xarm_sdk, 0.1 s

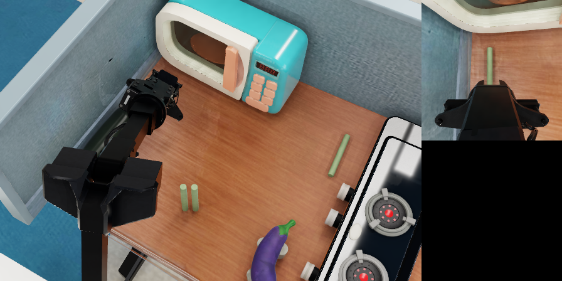R 395 191 34, 34 34 -88, 3 -94 -35, 21. Camera -11 -160 857, 42 25 -87, 51 -86 0
arm.set_servo_cartesian([395.4, 190.7, 34.0, -158.2, -19.1, -5.3])
arm.set_gripper_position(325)

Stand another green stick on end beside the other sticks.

arm.set_servo_cartesian([397.3, 196.3, 27.8, -157.3, -19.2, -5.8])
arm.set_gripper_position(330)
